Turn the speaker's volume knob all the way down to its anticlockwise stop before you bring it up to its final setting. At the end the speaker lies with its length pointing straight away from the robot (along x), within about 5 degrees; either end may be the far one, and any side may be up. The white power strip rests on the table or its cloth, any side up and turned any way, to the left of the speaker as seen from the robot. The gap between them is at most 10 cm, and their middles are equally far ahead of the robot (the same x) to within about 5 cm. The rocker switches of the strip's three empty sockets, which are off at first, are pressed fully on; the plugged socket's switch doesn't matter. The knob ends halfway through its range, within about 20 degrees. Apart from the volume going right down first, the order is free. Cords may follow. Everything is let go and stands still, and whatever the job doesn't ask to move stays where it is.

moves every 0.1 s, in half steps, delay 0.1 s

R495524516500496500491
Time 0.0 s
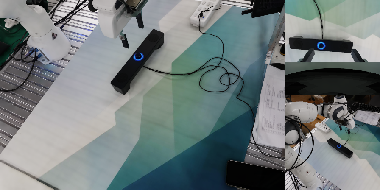C557 R467635386499600500451500413081e368532439

R491550532500492500491
R488568544500490500495
R486580553498488498489
R484584555498486498490
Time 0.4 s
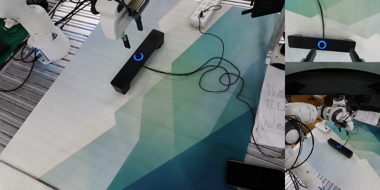C557 R466643391498600501454500411068e369532439

R484580553498486496495
R482580553498486496491
R482580551498486496491
R484574545500486498495
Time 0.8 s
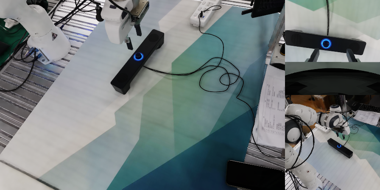C557 R464655399499600500459500409055e371532439

R487574538500488498494
R491568528500490498495
R495562522500492496500
R497548516498492496500
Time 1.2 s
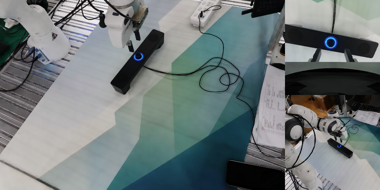C557 R462665405498600500463500407050e374533438

R498540508498494498500
R500534504
R500528500
R500526498
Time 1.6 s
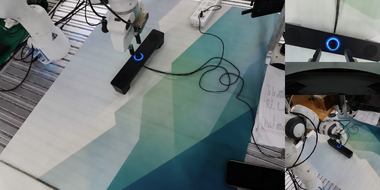C557 R462671406498600501464500407050e378534437

R500524498
R500524498
R500522498
R500522498
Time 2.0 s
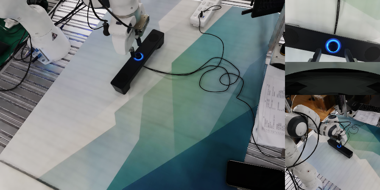C557 R462674406498600501464500407050e380535436

R500514498
R498510498
R498504498
hold
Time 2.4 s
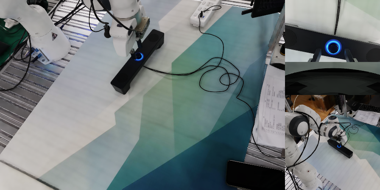C557 R462676406498600501464500407050e382535435

hold
hold
R500506498
R498512498
R498516500
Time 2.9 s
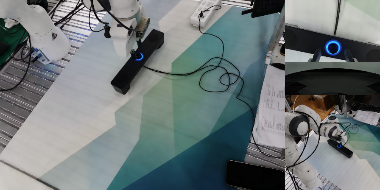C557 R462676406499600500465500406050e382535435

R498520500
R500522498
R500520498
R500520498
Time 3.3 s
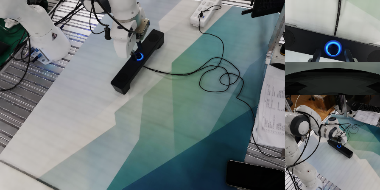C557 R462679406499600500466499406050e384536434

R500520498
R500518498
R500520498
R500520498
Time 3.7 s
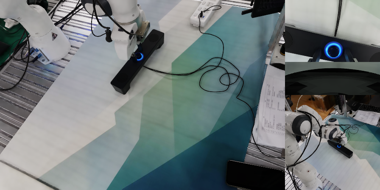C557 R462681406499600500466500406050e385537433

R500524498
R500500500
R500500500500500500500
R500498500
hold
R500498500500500500495
R500496500500500500495
R498498498500500500492
R498498498500500500492
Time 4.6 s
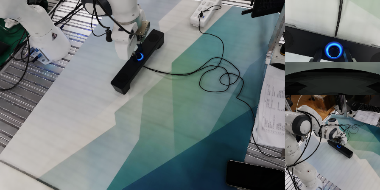C557 R462681406499600500466499406043e385537434

R498498498500500500492
R498498498500500500492
R498498498500500500492
R498498498500500500492
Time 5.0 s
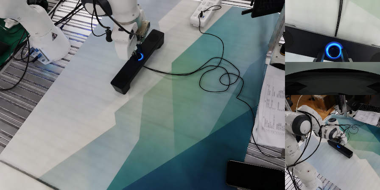C557 R462681406499600500466499406031e385537433

R498498498500500500492
R500498500500500500492
R500498504500500500492
R500498504500498500492
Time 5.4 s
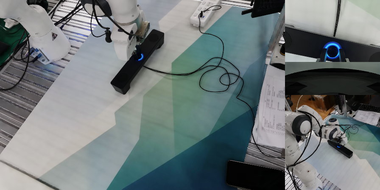C557 R462681406499600500466499406024e385537433

R500498504500498500495
R500498504500498500495
R500498504500498500506
R500498504
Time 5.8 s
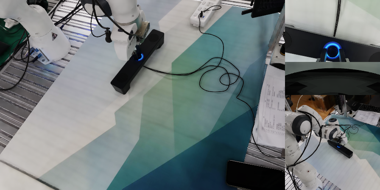C557 R462681406499600500466499406024e385537433

R500498504
R500498504
R500498504
R500498504
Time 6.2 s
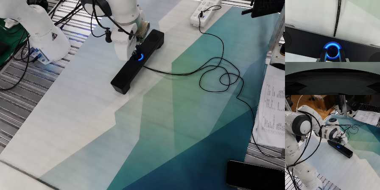C557 R462681406499600500466499406024e385537433

R500498504
R500498504
R500498504
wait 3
R498498500500478500500
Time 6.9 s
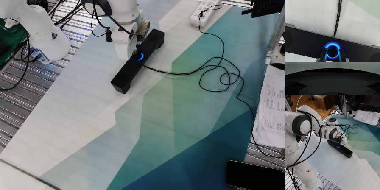C557 R462681406499600500467499406024e385537434

R498498498500456500500
R500498498500438500500
R500498496500428500500
R500498494500424500500
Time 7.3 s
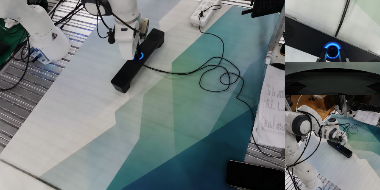C557 R462681407499600500492500400024e385537434

R498498492500424498500
R498498490500422498500
R500498490500422498500
R500498490500422498500
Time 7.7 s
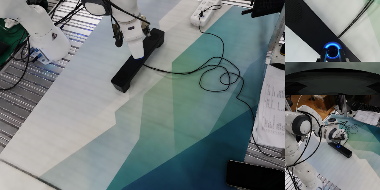C557 R462681407499600500532500405024e385536433

R500500490500422498500
R500500500500500500500
R500500500500500500500
R500500500500508500500
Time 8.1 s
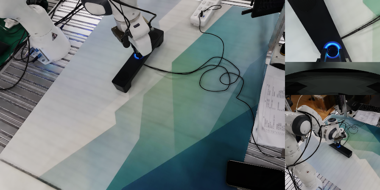C557 R462680408499600500551500414024e385536433

hold
hold
R500500500500544500500
R500500500500584498500
R500500500500616498500
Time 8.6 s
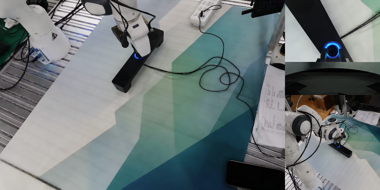C557 R462680408499600500537500407024e385536433

R500500500500630500500
R500500498498636500500
R500500498500638500500
R500500498500640500500
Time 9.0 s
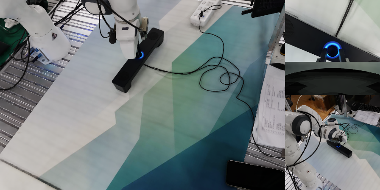C557 R462680408500600500473500404024e385536434

R500500496500640500500
R500500496500640500500
R500500496500640500500
R498500496502642500500
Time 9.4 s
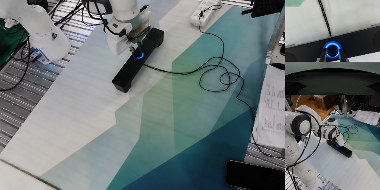C557 R462680408500600499417499444024e385536434

R498500494502642500500
R498502490502618500500
R497502486502594500500
R497502484502570500500
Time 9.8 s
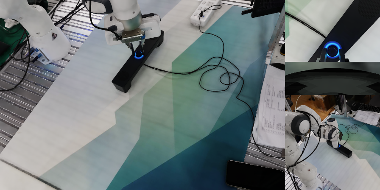C557 R462680408500600499400500500024e385536435

R495504480502556500500
R495504480502538500500
R495504480502526500500
R495504480502516502500
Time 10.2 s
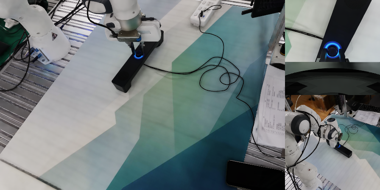C557 R462680408500600499402500520024e385536435

R495504480502512502500
R495504480502510502500
R495504480502508502500
R495504480502508502500
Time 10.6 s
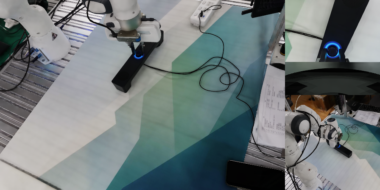C557 R462680408500600499402500521024e385536435

R495504480502508502500
R495504480502508502500
R495504480502508502500
R495504480502508502500
R497504482502506502500
R497504486
R500504492
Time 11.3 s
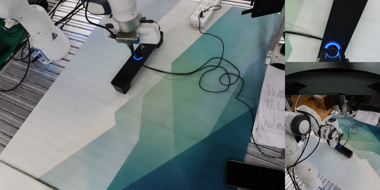C557 R462680406500600500403500524024e385536435

R502504496
R502504496
R502504496
R502504496
R502504496
R502504498
R502504498
R502504498
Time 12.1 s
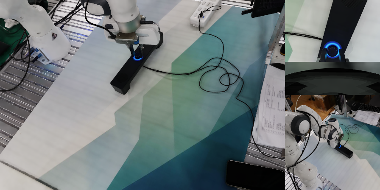C557 R461680406500600500403500525024e385536435

R502504498
R502504498
R502502498
R502502498
R502502498
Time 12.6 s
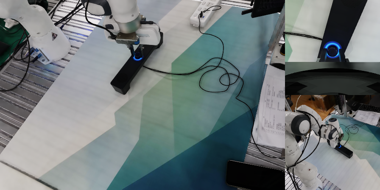C557 R461680406499600500403499525024e385536435

hold
hold
R502502498500500500540
R502500498500500498540
R502498500500500498540
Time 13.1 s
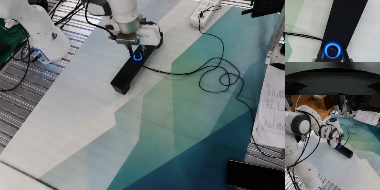C557 R461681405499600500403499525056e386537434

R504494506500500498525
R502486508500500498512
R498478508
R496480508500524500500
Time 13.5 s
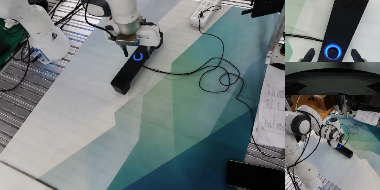C557 R462680404499600500403499525080e386537434

R494480508500548500500
R496482510500556500500
R498484512500554498500
R499500514500536498500
